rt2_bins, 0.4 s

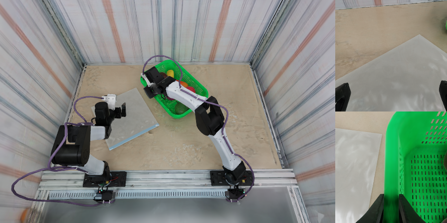R 460 97 101, 49 37 -79, 61 -80 0, 16. L 385 286 77, 89 -7 -46, -9 -100 -1, 96. Camera -165 3 956, 49 0 -87, -1 -100 0

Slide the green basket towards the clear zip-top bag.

0 129 129 129 129 127 128 255 128 128 128 128 128 128 0
